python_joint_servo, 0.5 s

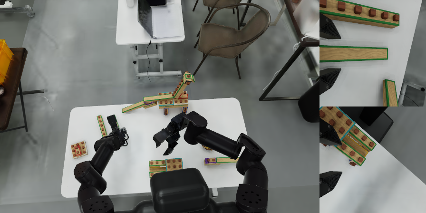R joints -50 -28 68 -97 10 22 82, 358 18 239, -26 35 -90, 80 59 -1, 51. L joints -40 25 -57 -47 82 20 32, 562 294 28, 48 15 -86, 30 -95 0, 57. Camera 7 38 1464, 45 -2 -89, -7 -100 -1
right.servo_j([-0.881, -0.495, 1.189, -1.698, 0.181, 0.381, 1.425])
right.gripper.move(0.051)
left.servo_j([-0.690, 0.434, -0.993, -0.813, 1.426, 0.356, 0.566])
left.gripper.move(0.057)

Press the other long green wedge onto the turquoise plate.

left.servo_j([-0.710, 0.402, -1.002, -0.742, 1.413, 0.349, 0.531])
left.gripper.move(0.006)
